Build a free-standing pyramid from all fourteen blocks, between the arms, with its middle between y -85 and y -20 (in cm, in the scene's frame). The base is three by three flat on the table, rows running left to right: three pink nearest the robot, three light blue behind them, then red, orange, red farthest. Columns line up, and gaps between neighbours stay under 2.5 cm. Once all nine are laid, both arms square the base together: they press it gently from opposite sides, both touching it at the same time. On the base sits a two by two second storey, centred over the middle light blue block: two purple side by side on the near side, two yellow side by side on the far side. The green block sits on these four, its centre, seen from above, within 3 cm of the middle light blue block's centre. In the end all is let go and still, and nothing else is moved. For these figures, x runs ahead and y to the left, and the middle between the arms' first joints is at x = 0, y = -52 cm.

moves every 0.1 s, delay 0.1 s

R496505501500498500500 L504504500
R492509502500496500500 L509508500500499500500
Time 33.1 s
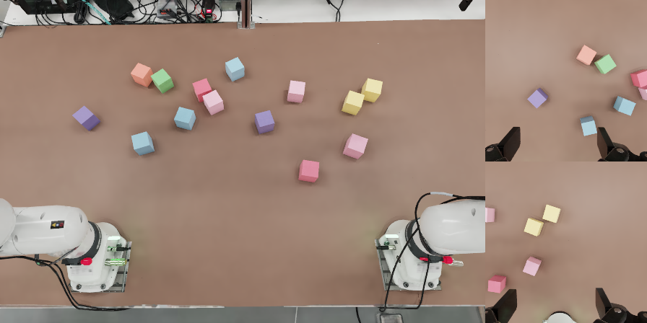C569 R646636399499600492600501502086e639592289 L372643408500600503600500508086e374593289

R480523505501491500500 L521521500500497500500
R468535509501486500500 L533532501500495500500
R455550511502481500500 L548546501500493500500
R446560511502477500500 L557555499500492500500
R443565511502475500500 L562560498501492500500
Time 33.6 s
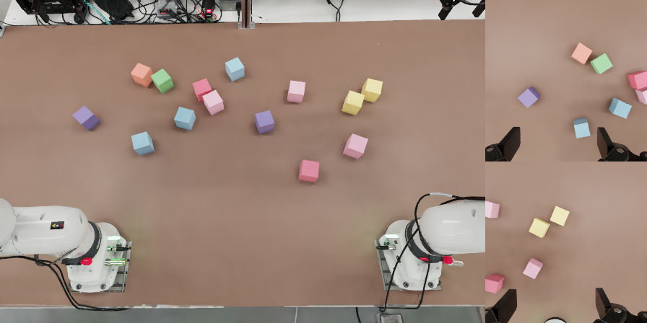C569 R639644401499600492599502513086e638592290 L379650409500600501599500511086e375593289

R443567510502474500500 L562562498501491500500
R444566511502473500500 L561561498501491500500
R445565512502473500500 L559561499501491500500
R446565513502473500500 L558560500501491500500
R446564514502473500500 L558560501500491501500
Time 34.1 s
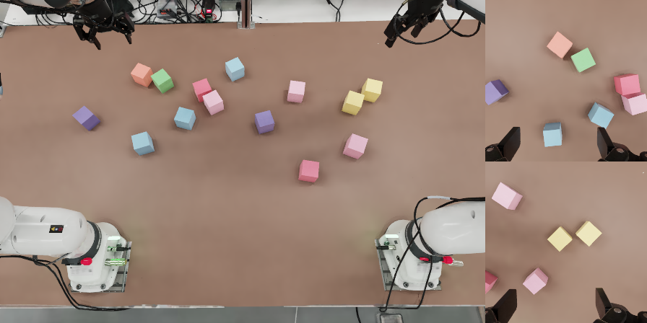C569 R614672407501600494589502546086e634593293 L406676408500600501598499522086e379593292

R446565515502473499500 L558560502500491501500
R446564516502473499500 L558560503501491502500
R447564517503473499500 L557561505501491502500
R447564517503473499500 L558561505501491502500
R447564518503473499500 L558561505501491502500
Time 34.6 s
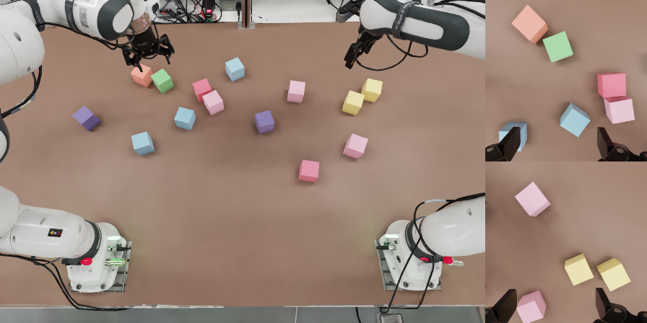C569 R594694411500600495571503570086e630596303 L428697407501600500595499532086e383596300

R446564518502473499500 L559560506501492502500
R445563520502473499500 L560559508501492501500
R444562523502473500500 L561558510502492501500
R446559524502474500500 L558554512502492501500
R449556524502475500500 L555551513502492501500
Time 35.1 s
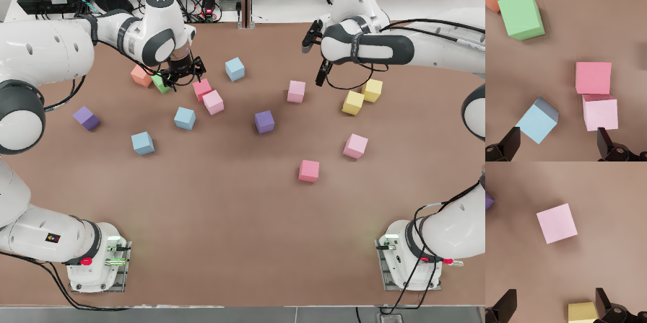C569 R571722415500600497542502591086e621606319 L452723405500600499591500542086e392606315

R456546522502479500500 L547542513502493501500
R462538520502482500500 L539535514502494501500
R473524517503487500500 L527523515502496501500
R481515515503490500500 L518515515503497501500
R489505512502493500500 L509506514503498501500
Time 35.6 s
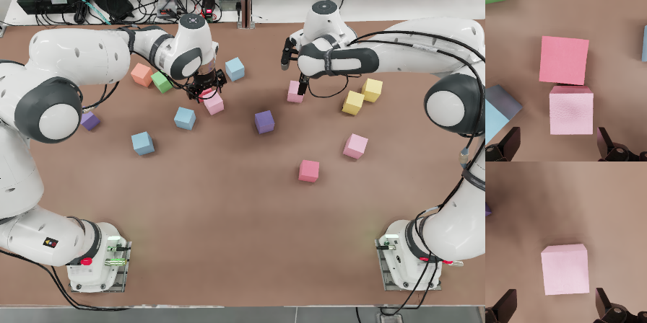C569 R557740419500600498521502598086e615618330 L468739405501600497587501549086e400616325

R494499509502495499500 L504501513503498502500
R496497508502497499500 L501498511503499502500
R497497506502497499500 L501497510503499502500
R498498504502497499500 L501498508503499502500
R498498504501497499500 L501498508503499502500
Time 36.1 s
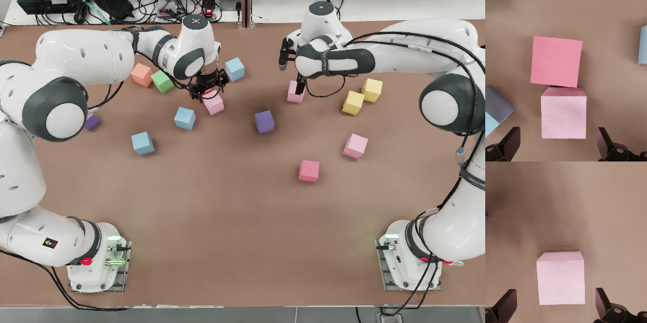C569 R555741421499600498519502598086e614620332 L469740407501600497587500550086e401618326

R498498503 L501499506
R498499503 L501500504
L501501502
hold
hold
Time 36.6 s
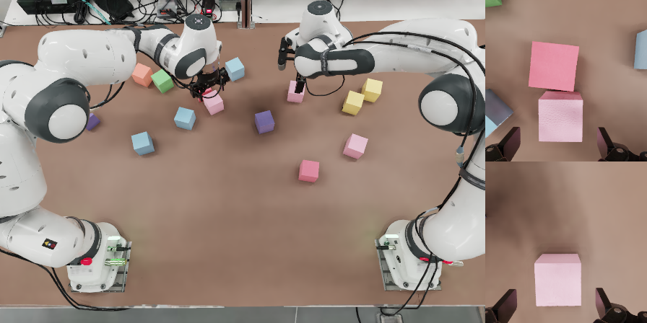C569 R554740422500600500516500599086e614620332 L470739408500600500586500550086e402618326

hold
hold
hold
hold
L500505502
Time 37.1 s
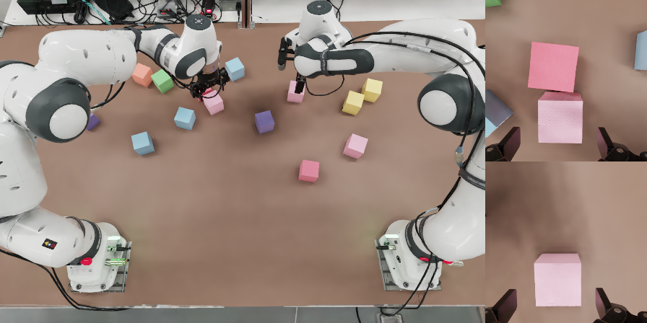C569 R554740422500600499516501599086e614621332 L470740409500600500586500550086e402619326

L501511504
L501523505
L502533505
L502536503
L503534502
L502524500
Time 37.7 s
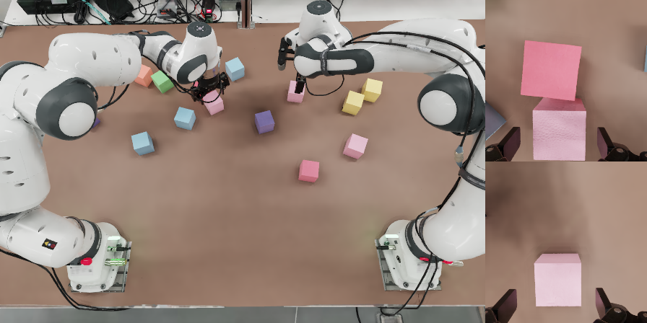C569 R554740422500600499516501599086e614621332 L469749409499600500586501550086e403622329

L501515500
L500506500
hold
L500498501501501500460
L500498500501501500460
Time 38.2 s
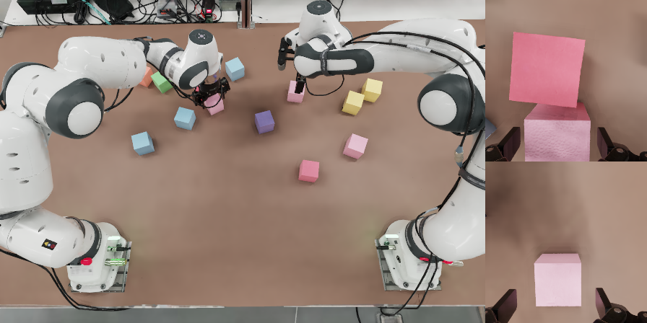C569 R554740422500600499516501599086e614621332 L469754409499600499586501550086e404625331

L500498500500500500460
L500498500500500500460
L499499500500500500460
L499499499500500500460
L499499499500500500460
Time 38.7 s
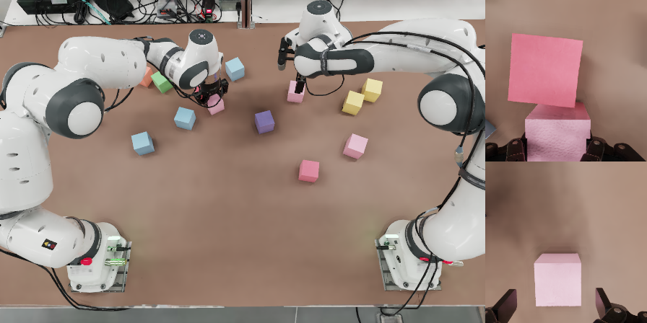C569 R554740422500600499516501599086e614621332 L470754409499600500587501550054e404625331

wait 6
L499494492500501500490
L498489485
L500475471500504500490
L501462458500507500490
L504449441499510499490
L505441427499512499490
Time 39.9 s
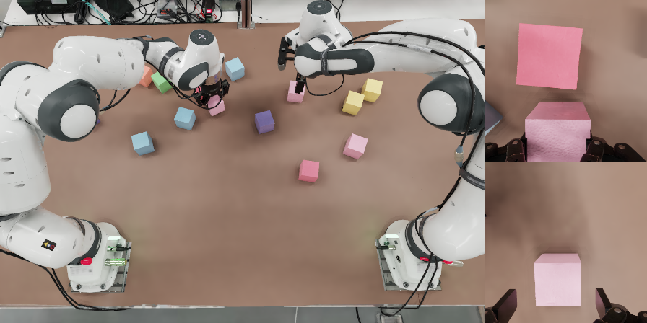C569 R554740422500600499516501599086e614621332 L471749404499600501588500547054e404620326

L505442417499514500490
L503445412498515500490
L500456409498516501490
L499465410498516501490
L498484411498516501490
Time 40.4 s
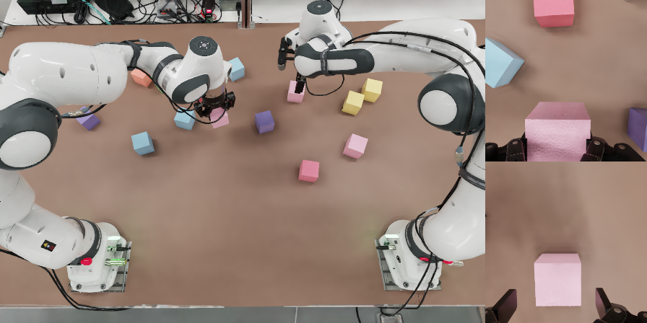C569 R554740422500600499516501599086e614621332 L477729378500600502595499533054e399604309

L498499412498515501490
L500518415498515500490
L503532418498515499490
L503537426498514499490
L503536434498512499490
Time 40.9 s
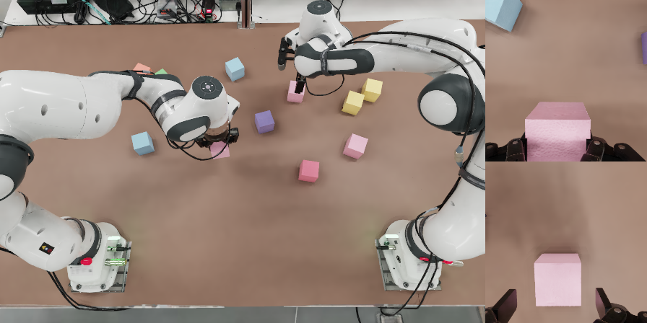C569 R554740422500600499516501599086e614621332 L479732347499600501599501515054e397597295

L503529447499510499490
L504524458500508499490
L504518471500506500490
L504514480500504500490
L504510489
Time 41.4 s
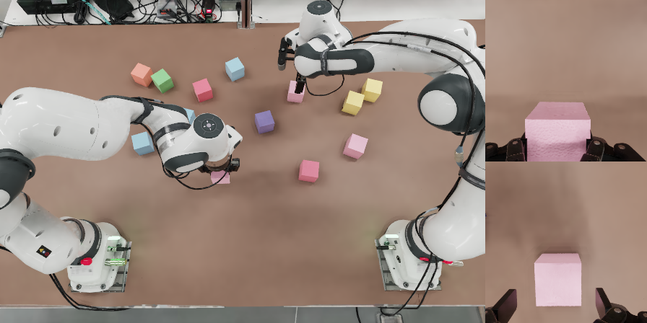C569 R554740422500600499516501599086e614621332 L480741329499600500600501504054e399597293

L504507494
L503506496
L503505497
L503505497
L503505497
L503505497
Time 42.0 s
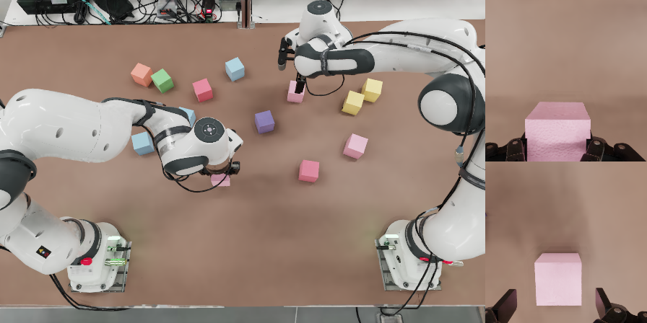C569 R554740422500600499516501599086e614620332 L480742327499600500600501502054e400598293

L502504498
L501502500
hold
L500499502
L501499502
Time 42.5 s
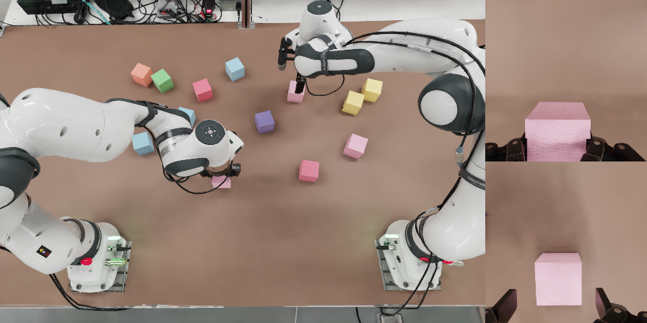C569 R554740422500600499516501599086e614620332 L481744326499600500600501502054e400598294

hold
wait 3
R499505502 L502503501
R497510504 L504506503
R497521504 L504515502
R497531504 L503522502
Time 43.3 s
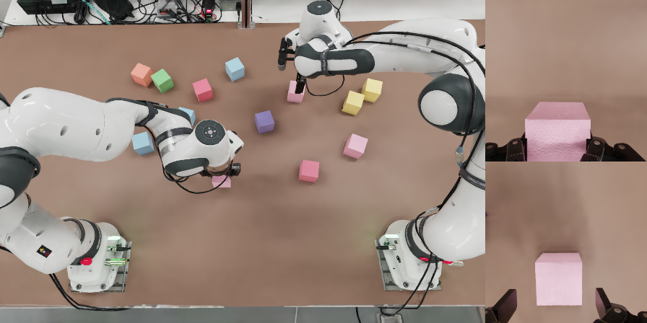C569 R554740422500600499516501599086e614620332 L481744327500600500600500502054e400598294

R496536505 L502525502
R496537507 L502525502
R498530507 L501520501
R499523507 L500514500
R500515508 L500508499
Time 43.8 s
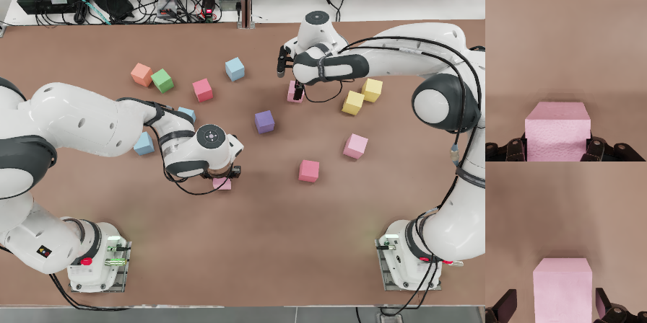C569 R554749420499600497516503599086e613624335 L481751327500600500600500502054e403601300

R500510508503501499500 L500503500
R500507508503501499500
R500507508503501499500
R501507508503501499500
R501507507503501499500
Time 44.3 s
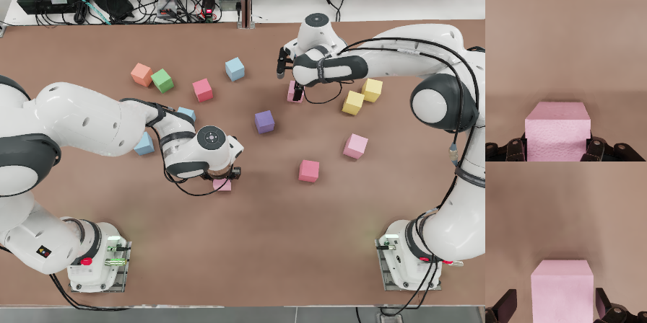C569 R554751420499600498516502599086e613625335 L481753327500600499600500502054e404602301

R500507506
R499506504
R498504503
R498502502
R498499502
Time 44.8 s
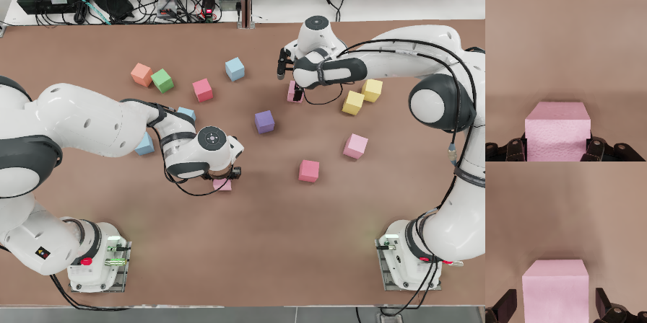C569 R555753421500600500517500599086e612626336 L481753327500600500600500502054e405602300

R498498502
R499498502
R500499502
hold
hold
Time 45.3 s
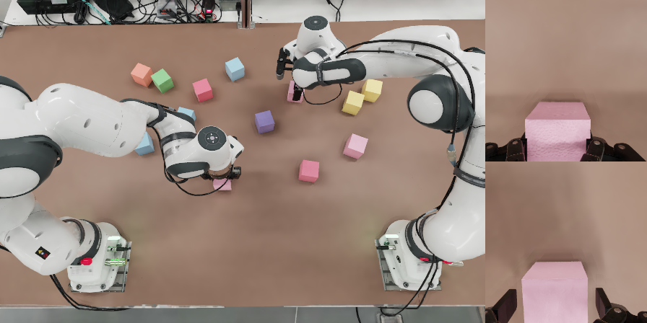C569 R554753422500600500517500599086e612626336 L481753327500600500600500502054e405602300

hold
hold
R500500499499499499460 L500500500501500500532
R500500500499499499460 L500500500501500500532
R500500499499500499460 L500500500501500500532
R500500500499500500460 L500500500500500500523
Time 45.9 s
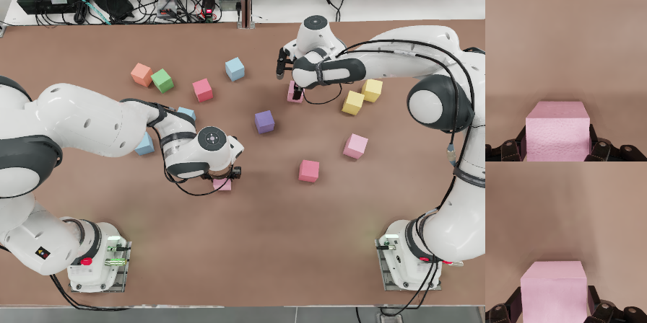C569 R554753422500600500517500599063e612626336 L481753327499600500600501502069e405602300

R500500499500500500460 L500500500500500500510
R500501499500500500460
R500500499500500500460
R500500499500500500460
hold
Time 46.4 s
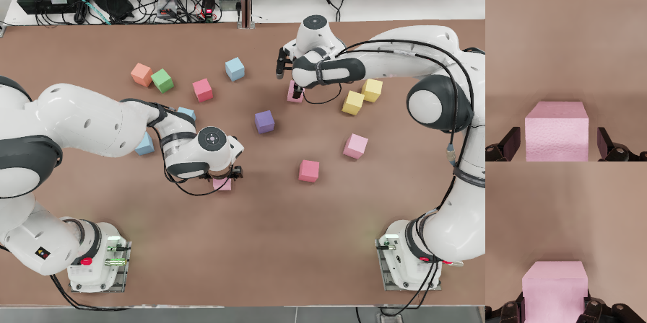C569 R554753422500600500517500599055e612626335 L481753327499600501600501502086e405602300

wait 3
R498495493 L498493499
R497490487 L496486498
R490475474500499500490 L495469498
R484461462500498500490 L495453497
R476445445500497500490 L490445503500502501500
R471435432500497500490 L485443509500503501500
R469434424500497500490 L475454526500506501500
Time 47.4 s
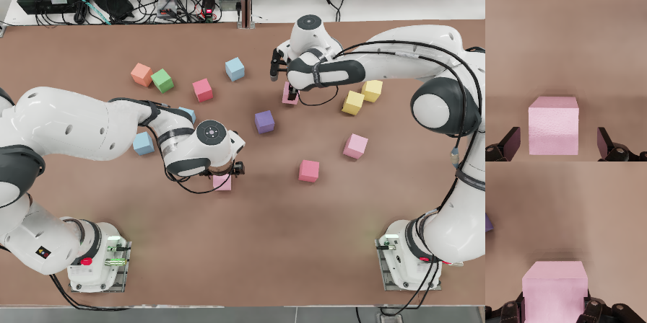C569 R546745414500600500514500599055e611621331 L482743328501600501600499503086e401599295

R470439420499497500490 L467467539499507501500
R471452419499497500490 L457483554498509502500
R472463420 L450494564497510502500
R472477420499498501490 L448500569497511501500
R471486421498498502490 L450501571496512501500
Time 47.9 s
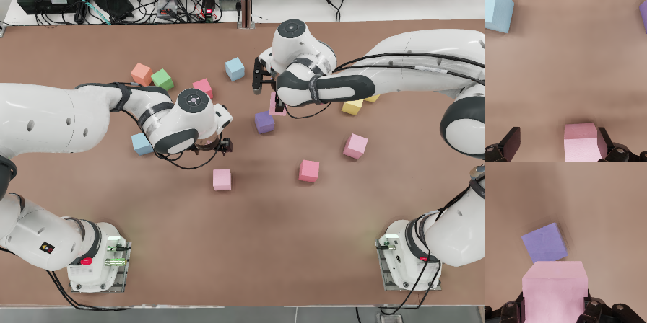C569 R532727391501600502509498600055e610608316 L472732344500600504600500496086e393595289

R470492421498497502490 L454504570496512500500
R469494423498498502490 L458509570496512500500
R468497425499498503490 L462517567495512500500
R467498426499498503490 L465523564495512500500
R468502427500498503490 L472526555495511501500
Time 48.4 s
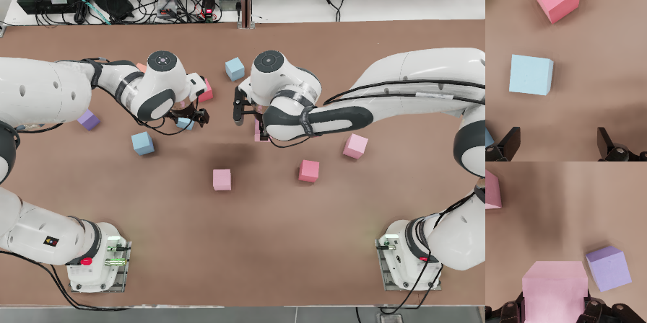C569 R518725364502600500504499600055e608604307 L452731372500600504599501483086e390596296

R468505429500498502490 L477526548496509501500
R472508436501497502490 L486521534496508501500
R474510444501497502490 L492516524497507500500
R478512456501498502490 L497511514497505500500
R481513465 L499507507498504500500
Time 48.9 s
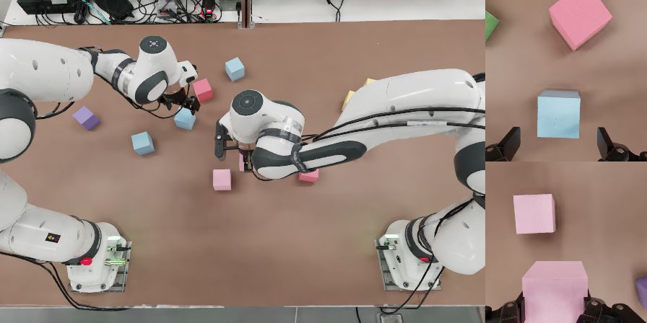C569 R504728335501600500499500600055e603604301 L442738390500600502597500475086e389601309

R486512477 L499504503498504501500
R489510485500499502490 L499504502498504501500
R493505492 L499504501498503501500
R495502497 L499504501497503501500
R496500499 L499504501498503500500
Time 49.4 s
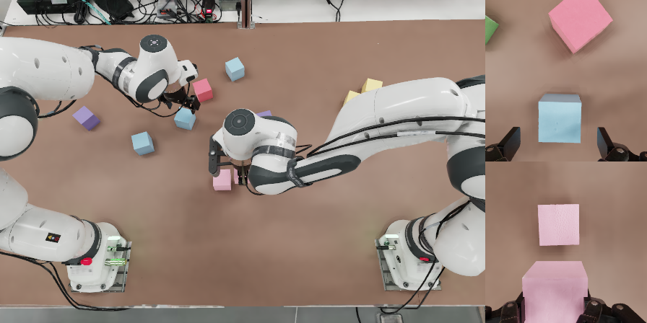C569 R500732327501600500498500600055e600605300 L442739391500600502597501474086e389602310

R496499499 L500504501
R496499499 L500503501
R497499499
hold
L501498499
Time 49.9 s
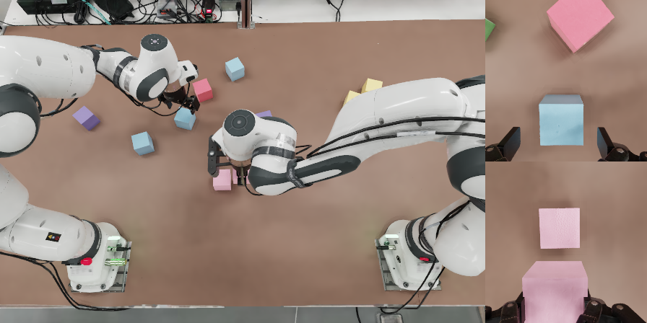C569 R499731327500600500498500600055e600605300 L442740391500600500596500472086e389603312

L501498499
R502501501
R502501501
hold
hold
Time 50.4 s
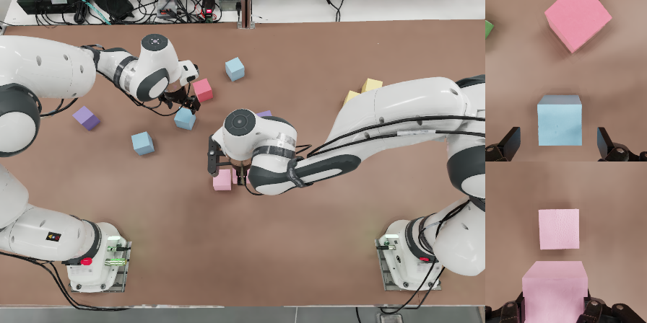C569 R499731327500600500498500600055e600605301 L442740391500600500596500472086e389603312

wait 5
R498505501 L500504500
R497510503500499499490 L501510500500499500500
R496524502 L500521500
R495537502 L500532500
R493544502 L501538501
